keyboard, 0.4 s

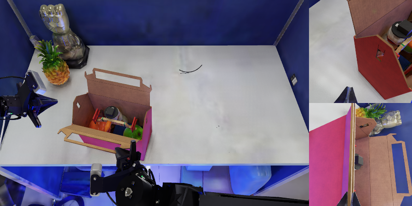R -91 584 209, -52 38 77, 12 -85 50, 2. L -312 614 380, 67 58 46, 56 2 -83, 0. Camera 846, 0 85 52, 100 0 0

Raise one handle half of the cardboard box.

R> d9 r18 w36 k15 j4 x2 L> f1
